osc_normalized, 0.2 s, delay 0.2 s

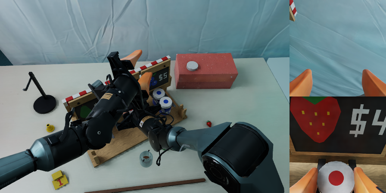R 412 -16 100, 77 40 -50, 46 -89 0, 46. L 376 -57 355, 87 -49 -4, 25 38 89, 62. Camera -13 -46 746, 59 -3 -80, -5 -100 0

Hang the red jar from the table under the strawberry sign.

[0.016, 0.009, -0.007, 0.000, 0.000, 0.000, 1.00, 0.000, 0.000, 0.000, 0.000, 0.000, 0.000, -0.27]
